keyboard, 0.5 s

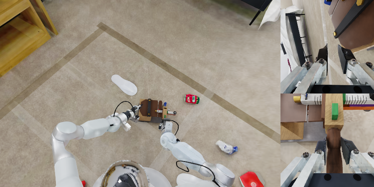R 208 1407 419, 5 78 62, 99 1 -10, 24. L 33 1328 524, 65 43 63, -35 90 -26, 19. Camera 1531, 2 90 43, 100 -2 0

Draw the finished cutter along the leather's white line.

R> a2 s20 x24 L> x1
